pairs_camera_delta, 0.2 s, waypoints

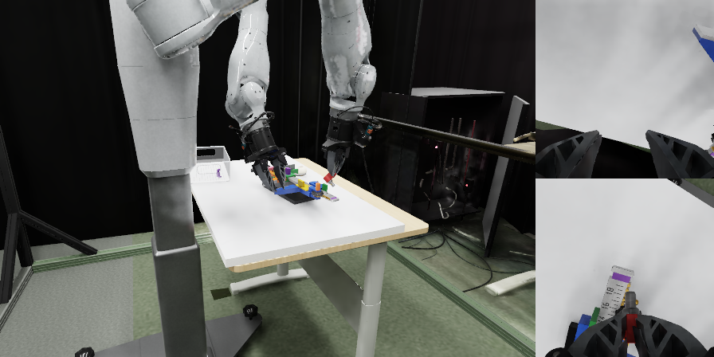R 177 -18 948, -9 90 42, -65 27 -71, 7. L 29 21 947, 36 93 -6, 70 -23 68, 33. Camera 422, 0 -95 -32

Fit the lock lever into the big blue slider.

R: position x=-56 y=+8 z=-21 rotation rx=+6.8 ry=-0.7 rz=+8.5 grip=-7 | L: position x=-2 y=+1 z=+0 rotation rx=+0.0 ry=+0.4 rz=+0.2 grip=-1
